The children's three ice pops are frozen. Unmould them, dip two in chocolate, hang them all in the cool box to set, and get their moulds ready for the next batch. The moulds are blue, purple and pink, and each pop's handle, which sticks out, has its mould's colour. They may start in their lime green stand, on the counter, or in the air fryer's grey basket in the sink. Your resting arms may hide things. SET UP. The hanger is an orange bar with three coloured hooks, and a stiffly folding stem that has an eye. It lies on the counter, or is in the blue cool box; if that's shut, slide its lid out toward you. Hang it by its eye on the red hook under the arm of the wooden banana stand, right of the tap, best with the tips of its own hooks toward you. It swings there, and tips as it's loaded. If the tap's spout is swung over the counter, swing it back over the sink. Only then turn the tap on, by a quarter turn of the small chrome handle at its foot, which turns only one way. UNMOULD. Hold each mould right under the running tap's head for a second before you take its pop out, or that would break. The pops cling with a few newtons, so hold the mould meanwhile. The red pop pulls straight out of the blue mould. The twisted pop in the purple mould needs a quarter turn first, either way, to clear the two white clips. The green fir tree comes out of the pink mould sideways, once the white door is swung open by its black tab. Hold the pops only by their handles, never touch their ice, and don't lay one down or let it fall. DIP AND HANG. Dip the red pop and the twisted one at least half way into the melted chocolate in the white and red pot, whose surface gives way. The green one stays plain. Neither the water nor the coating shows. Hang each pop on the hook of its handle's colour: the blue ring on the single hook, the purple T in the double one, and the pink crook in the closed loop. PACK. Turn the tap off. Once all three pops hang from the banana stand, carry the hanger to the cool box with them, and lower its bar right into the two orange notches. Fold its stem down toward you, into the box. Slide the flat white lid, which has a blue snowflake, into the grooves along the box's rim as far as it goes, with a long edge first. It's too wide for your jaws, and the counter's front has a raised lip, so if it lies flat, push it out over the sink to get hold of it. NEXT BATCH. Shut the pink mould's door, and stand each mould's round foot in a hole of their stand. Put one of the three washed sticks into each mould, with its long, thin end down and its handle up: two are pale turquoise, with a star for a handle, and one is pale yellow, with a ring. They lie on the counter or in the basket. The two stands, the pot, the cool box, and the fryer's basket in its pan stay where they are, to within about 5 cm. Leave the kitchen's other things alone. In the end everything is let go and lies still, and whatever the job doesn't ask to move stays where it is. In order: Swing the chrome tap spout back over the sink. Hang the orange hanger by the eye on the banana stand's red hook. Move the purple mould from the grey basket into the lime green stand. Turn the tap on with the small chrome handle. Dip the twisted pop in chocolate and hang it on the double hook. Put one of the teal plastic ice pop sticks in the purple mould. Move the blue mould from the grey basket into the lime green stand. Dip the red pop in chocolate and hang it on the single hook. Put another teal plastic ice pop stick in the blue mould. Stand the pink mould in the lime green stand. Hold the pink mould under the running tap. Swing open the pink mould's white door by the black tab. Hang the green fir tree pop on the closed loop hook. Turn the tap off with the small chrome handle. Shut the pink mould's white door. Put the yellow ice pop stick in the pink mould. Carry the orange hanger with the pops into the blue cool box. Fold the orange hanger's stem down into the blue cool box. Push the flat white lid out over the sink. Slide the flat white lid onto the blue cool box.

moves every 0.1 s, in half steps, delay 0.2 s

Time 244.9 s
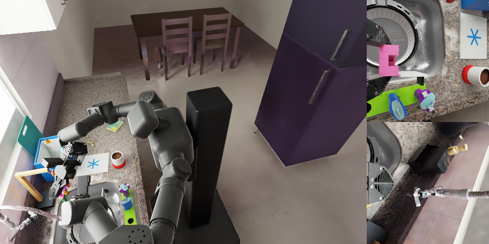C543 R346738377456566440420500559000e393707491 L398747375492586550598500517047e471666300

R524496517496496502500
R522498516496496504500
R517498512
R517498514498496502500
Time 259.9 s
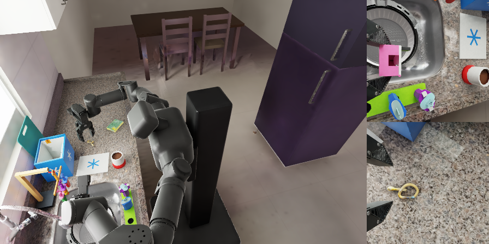C543 R340771502491600502565504576059e420703537 L398747375492586550599500517047e471666300

R490502517502506496500
R491500511502506498500
R493504509500504498500
R491504511500504496500
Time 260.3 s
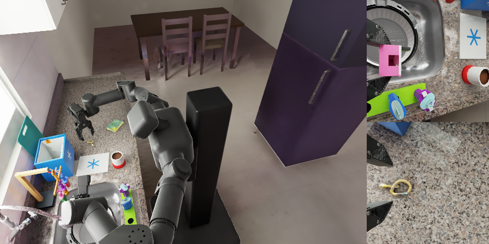C543 R338773506495600503569502572059e418701536 L398747375492586550599500517047e471666300

R493504509e488488495
R494500501e494486499
R497496506
R498496502
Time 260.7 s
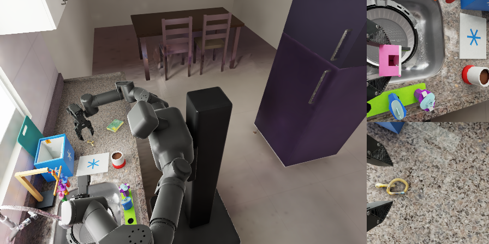C543 R337775508497600503570500571059e416701535 L398747375492586550599500517047e471666300

hold
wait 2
R498518500500502500500
R498536502
R500542502
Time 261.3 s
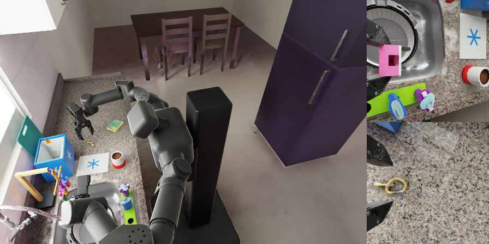C543 R337775508496600503571500571059e416701535 L398747375492586550599500517047e471666300

R502536502
R502520500
R502516500
R498516500e496492500
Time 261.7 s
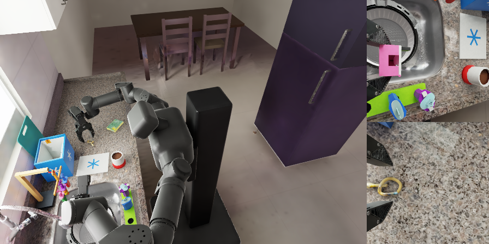C543 R336781509497600503571500570059e415702533 L398747375492586550599500517047e471666300

R500520500e496492500
R500514504
R498512502
R498514502
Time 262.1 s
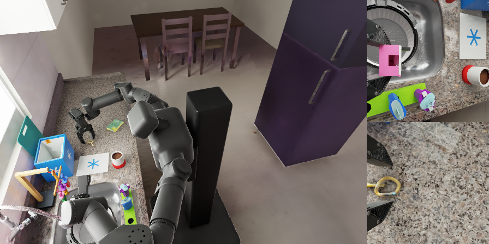C543 R336784508497600503571500570059e415702533 L398747375492586550599500517047e471666300

R500514500
R502508500500502500460
R502504498500502500460
R500502498500500500460
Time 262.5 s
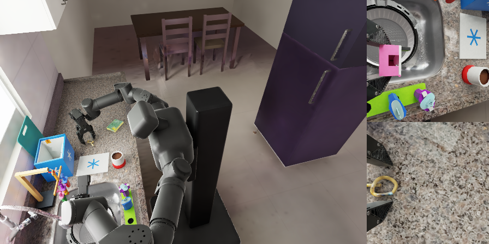C543 R336786509497600503571500570055e414702533 L398747375492586550599500517047e471666300

R500502500500500500467
R500502500500500500467
R500502500500500500467
hold
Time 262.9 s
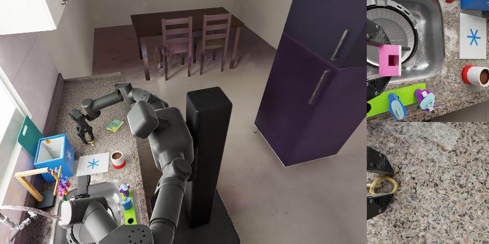C543 R336787509497600504572500570034e415702533 L398747375492586550599500517047e471666300

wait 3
R500462496500498502490
R503422494
R504412482495490512490
R505424468492482519490
R519436458492476521490
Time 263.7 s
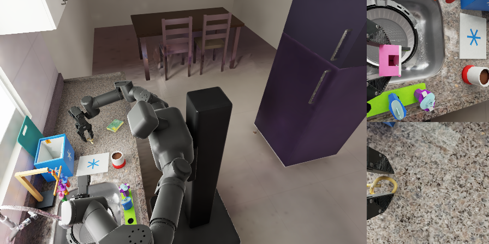C543 R337778507495600503570502571034e416699535 L398747375492586550599500517047e471666300

R523436452490474523490
R525434452489472525490
R525434454491472525490
R525436452491472523490
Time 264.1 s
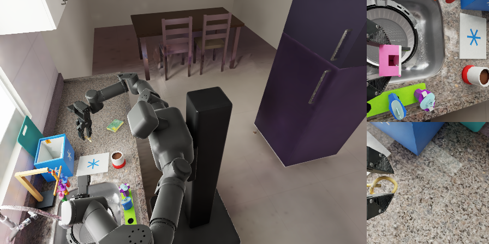C543 R340765498479598493556518581034e424690543 L398747375492586550599500517047e471666300

R525436452490472523490
R525436454489474525490
R525436456491474525490
R525436452491474525490
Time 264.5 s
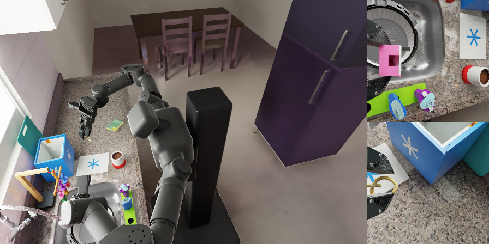C543 R344752487465591479534534588034e433679548 L398747375492586550599500517047e471666300

R525434452491474525490
R525438452491472525490
R525442450491472525490
R528452447491474523490
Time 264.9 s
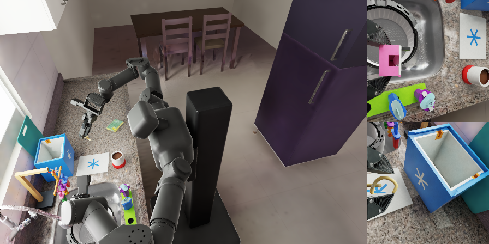C543 R348741478456583466513543589034e441670551 L398747375492586550599500517047e471666300

R530460445490476523490
R520476464493486513490
R522486462495486513490
R524484444492478521490
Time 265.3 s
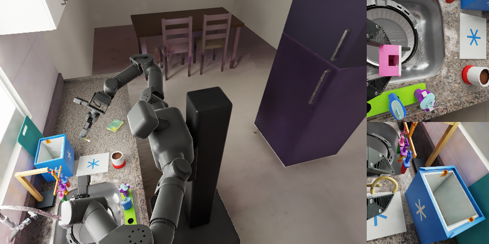C543 R354730466450570450486551585034e448665551 L398747375492586550599500517047e471666300

R525490456495482513490
R525494456495486513490e502492498
R526492442492482519490e498496498
R531502451495482512490
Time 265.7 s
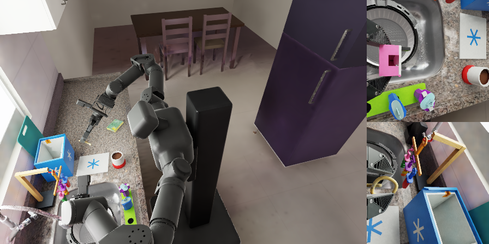C543 R358728457449563441472552581034e449664552 L398747375492586550599500517047e471666300

R527502451493482513490
R528496441492480519490
R532502449493484511490
R530500449493482513490
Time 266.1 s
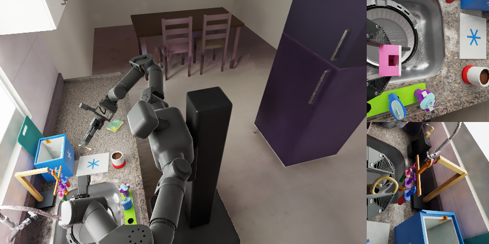C543 R361726447449553432455551573034e449664552 L398747375492586550599500517047e471666300

R529498439492480517490
R528500449493484511490
R528498449491482513490
R530496441490480519490
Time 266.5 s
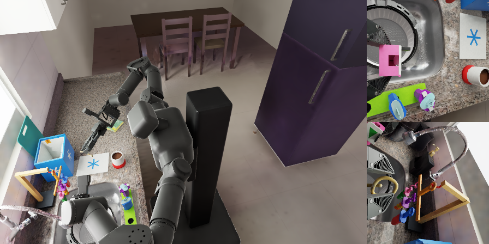C543 R368726434454543422438548562034e444670551 L398747375492586550599500517047e471666300

R528502449493484513490
R528500449493482511490
R528496441492480517490
R523496450493484513490
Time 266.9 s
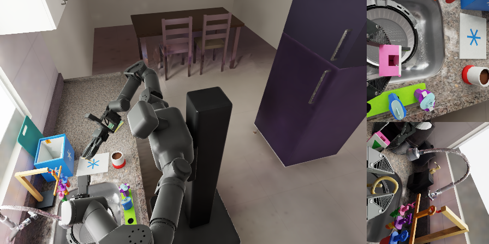C543 R373725424461533414425543551034e438676550 L398747375492586550599500517047e471666300

R525498450493484513490
R526496440492480519490
R525498450493484513490
R523498450491484513490
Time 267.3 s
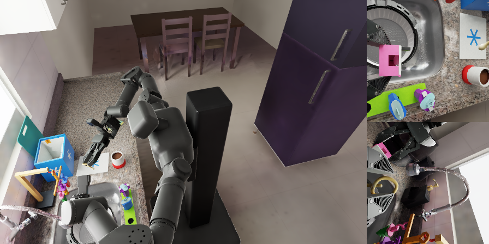C543 R379724412469524408414535538034e432685548 L398747375492586550599500517047e471666300

R528496441490480517490
R523498450493484513490
R521496450492484515490
R526496442492480519490
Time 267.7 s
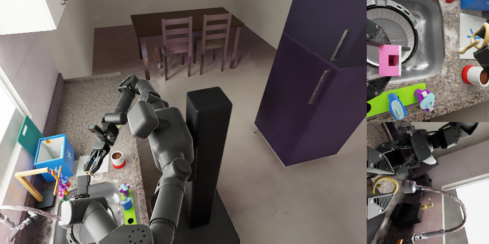C543 R384724401479515403407527524034e426695543 L398747375492586550599500517047e471666300

R523496450493482513490
R521496452493484513490e482550466
R522496448492484515490e482554462
R521494452493484513490
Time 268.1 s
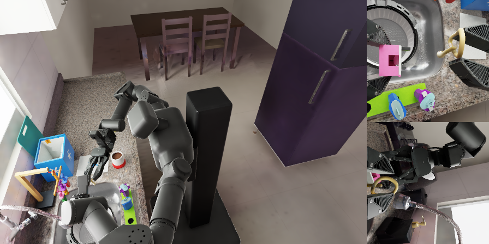C543 R389723392490509401402518512034e421703538 L398747375492586550599500517047e471666300

R509494473495492508490
R504494478497494508490
R509496477497492510490
R511496475495492508490
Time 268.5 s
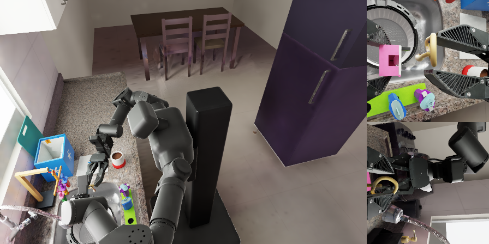C543 R393723383500504400400509500034e417711530 L398747375492586550599500517047e471666300

R508496481495494506490
R506498485498496504490
R503496486500496504490
R505496487499494506490
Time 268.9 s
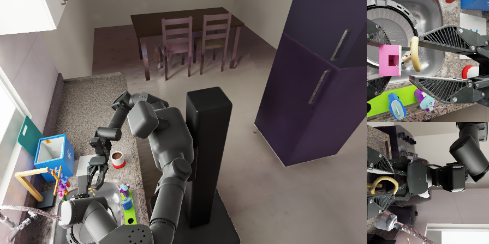C543 R395722379505501400400504495034e415715527 L398747375492586550599500517047e471666300

R505496487497496506490
R503498486498496504490
R503498492
hold
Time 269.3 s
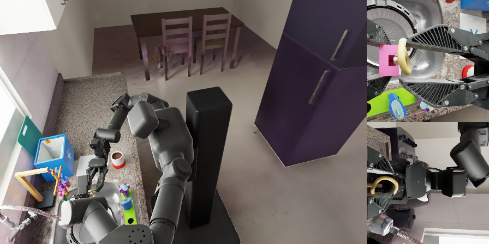C543 R396722376508501400400501492034e414716524 L398747375492586550599500517047e471666300

hold
hold
R498504500506500501490
R500512498514500499490
R498514500510502501490
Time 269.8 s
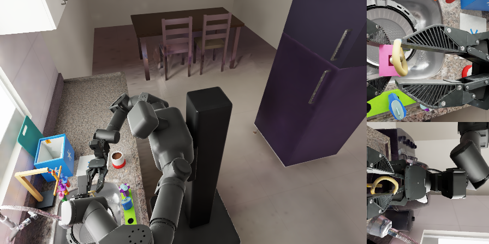C543 R397722375509501400400500491034e413716523 L398747375492586550599500517047e471666300

R500514500
R500526500
R498532500
R500520500
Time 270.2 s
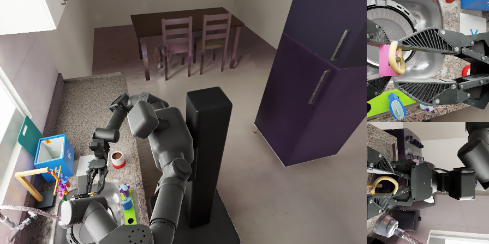C543 R397726375509506401400500491034e413715523 L398747375492586550599500517047e471666300

R500518500
R500518500
R502522500
R502514500
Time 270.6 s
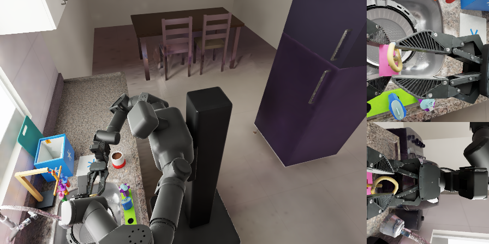C543 R396729375509506401400500491034e413717523 L398747375492586550599500517047e471666300

R500506500500500498514
R500500500500500498509
R500500500500500500507
hold
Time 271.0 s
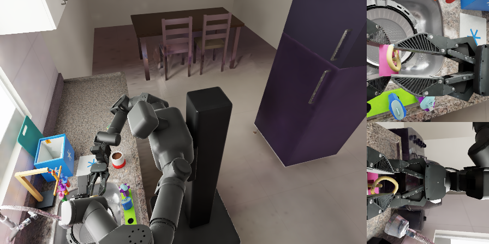C543 R397732375509507401400501491037e414718523 L398747375492586550599500517047e471666300

hold
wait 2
R506498503
R512498505
R513500505
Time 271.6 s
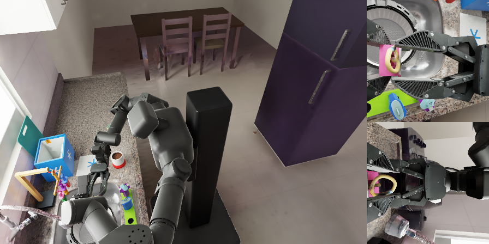C543 R397732375509507401400500491042e414718523 L398747375492586550599500517047e471666300

R513502505
R508502505500500500515
R502502502500500500515
R498502502500500500511
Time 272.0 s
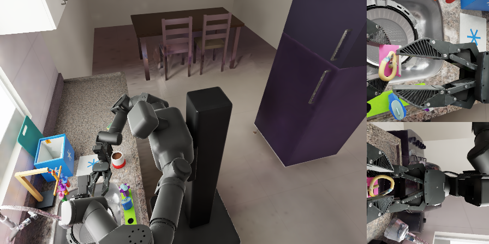C543 R399732376509506401400500491043e415718524 L398747375492586550599500517047e471666300

hold
hold
hold
hold
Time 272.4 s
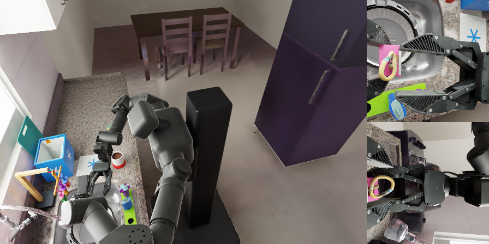C543 R399732376509506401400500491056e415717525 L398747375492586550599500517047e471666300

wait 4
R497480530500502500500
R491462561502504498500
R478468556504512498500
R470484533504520498500
R463496522506528497489
R458502520509534495489
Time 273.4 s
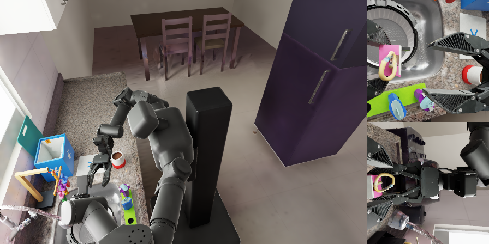C543 R397727385505508400400502496056e418711532 L398747375492586550599500517047e471666300

R458500520507534495492
R460500518507532495500
R458502520509534493500
R458500518509534495500
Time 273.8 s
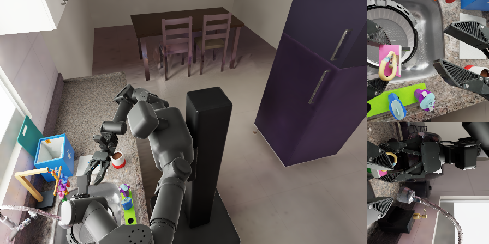C543 R388728389482513403402505519046e420707535 L398747375492586550599500517047e471666300

R460496518506534497500
R460496516507534495500
R460498516507532495500
R458494514507532495500e489530473
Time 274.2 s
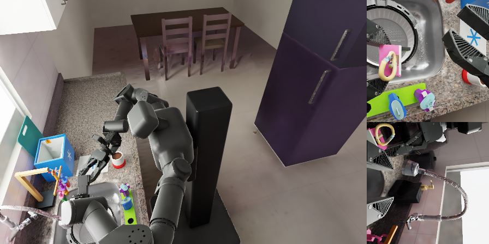C543 R377730395455522414412507548046e419708534 L398747375492586550599500517047e471666300

R458496516507534495500e485536466
R458494514507534495500
R460498514507532495500
R456494513506534497500
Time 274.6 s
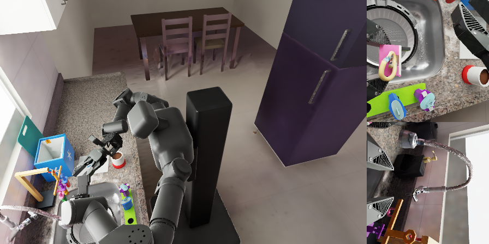C543 R368730399438528427426507566046e417712530 L398747375492586550599500517047e471666300

R456498515507534495500
R456496513507534495500
R473494507504520498500
R478494502502516498500
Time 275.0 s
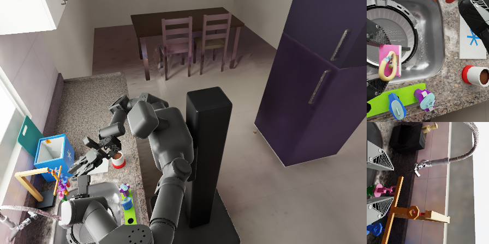C543 R358731404421536450448505585046e412718519 L398747375492586550599500517047e471666300

R470500513504522496500
R473498507504520496500
R486496502502510500500e499516476
R488496503502508500500e500516478
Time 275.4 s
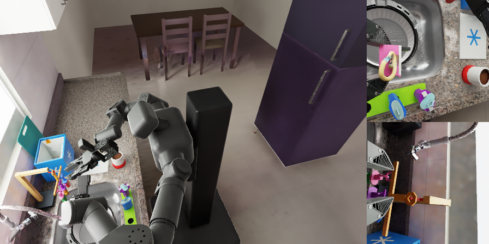C543 R353732406415539464462503592046e409721512 L398747375492586550599500517047e471666300

R487500507502512498500
R485498504500512498500
R486498502500510498500
R485498504502510498500
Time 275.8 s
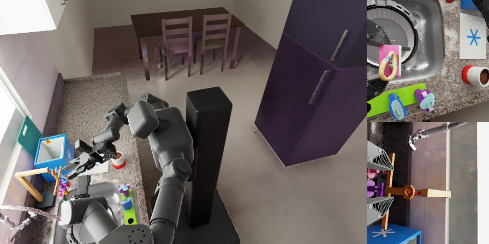C543 R350732407413540471468501595046e408724507 L398747375492586550599500517047e471666300

R485496504502510498500
R490496503502508498500
R496496500
hold
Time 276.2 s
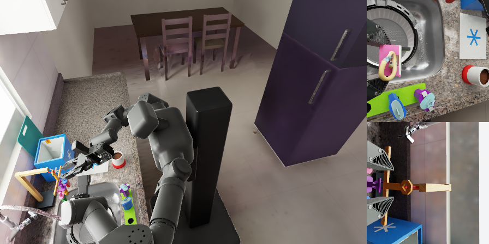C543 R347732408412542478476500597046e407725503 L398747375492586550599500517047e471666300

hold
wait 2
L509504495
L519508490
L527512489
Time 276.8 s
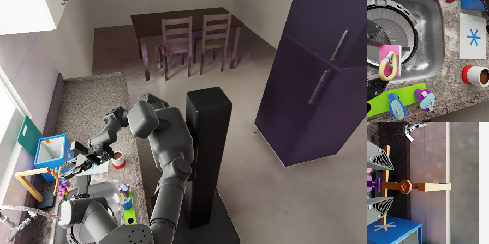C543 R347732408412542479477500597046e406725502 L398747375492586550599500517047e471666300

L527512489
L527510489
L525510489
L523510490
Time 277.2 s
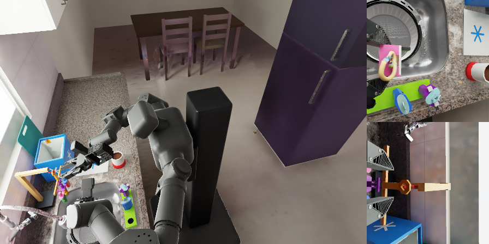C543 R347731408412542479477500597046e406725502 L403749373492586550599500517047e476668298

L525510491
L525510491
L525510491
L527510491
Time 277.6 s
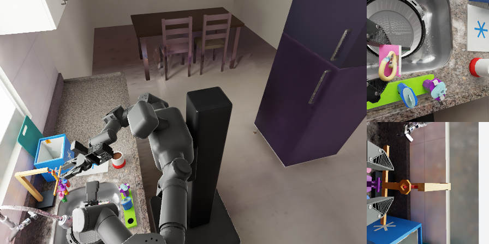C543 R347731408412542479477500597046e406725502 L407751370492586550599500517047e482671297

L527512489
L527512489
L523510492
L524510497
